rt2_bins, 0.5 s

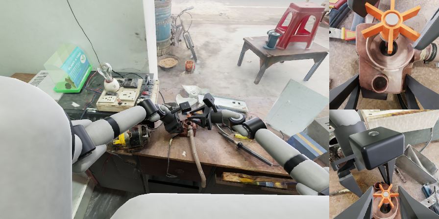R 553 -54 112, 32 88 -34, 94 -34 0, 32. L 551 -9 40, 14 -60 -79, -97 -23 0, 55. Base. Camera 64 61 639, 71 0 -71, 1 -100 1

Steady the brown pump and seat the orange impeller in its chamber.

0 128 129 116 128 128 128 176 128 128 128 128 128 128 113 128 128 128
